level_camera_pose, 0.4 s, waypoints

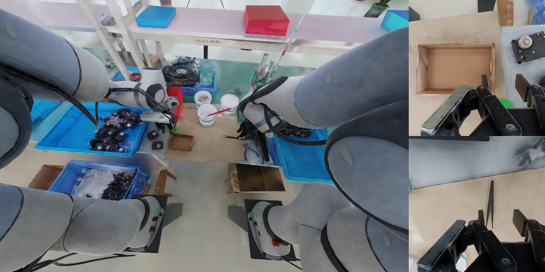R 216 644 366, -34 94 7, -16 1 -99, 47. L -229 599 359, -4 95 -30, -99 0 13, 45. Camera 710, -1 87 48, 100 1 0
R554661341466594507484501401047 L443650340496595470401500513045

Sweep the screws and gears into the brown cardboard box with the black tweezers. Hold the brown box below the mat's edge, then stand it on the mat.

R553671343469595504485500401024 L443669335496595470401500513036
